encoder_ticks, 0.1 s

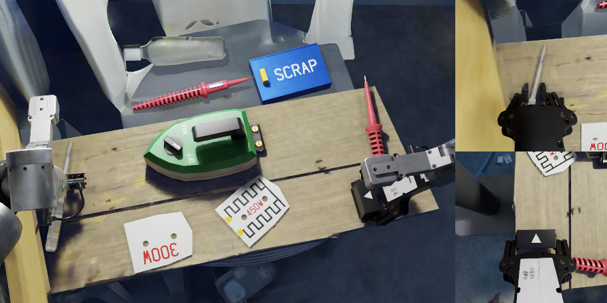R joints 54 72 -82 -97 29 4 54, 339 -221 81, 0 60 -80, 100 1 0, 56. L joints -74 51 97 -90 -125 42 47, 482 273 77, 29 4 -96, -9 -99 -7, 22. Camera 124 68 1119, 32 -7 -95, -22 -97 0
2663,2865,1112,946,2379,2095,2662,56,1201,2630,3149,1025,631,2530,2586,22

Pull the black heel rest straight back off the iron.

2664,2868,1113,946,2380,2095,2663,70,1203,2628,3149,1027,628,2524,2589,0
